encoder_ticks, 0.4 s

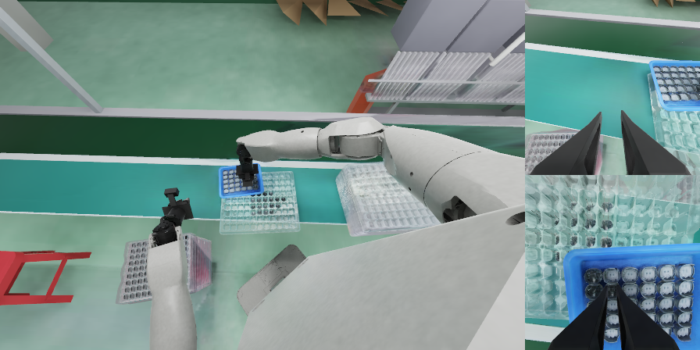R joints -45 -34 78 65 21 29 68, 525 -166 62, -29 18 -94, 54 84 0, 13. L joints 1 19 -20 -90 8 34 15, 592 118 143, 65 -39 -65, -52 -86 0, 28. Torso joints -158. Base. Head -38 63. Camera 185 10 900, 35 -27 -90, -62 -78 -1
1541,1657,2931,2788,2290,2378,2824,13,2060,2262,1823,1022,2141,2437,2217,28,-158,0,0,2048,1617,2766

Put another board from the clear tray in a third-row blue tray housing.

1539,1641,2930,2827,2281,2362,2836,12,2060,2262,1823,1022,2141,2437,2217,30,-158,0,0,2048,1618,2767
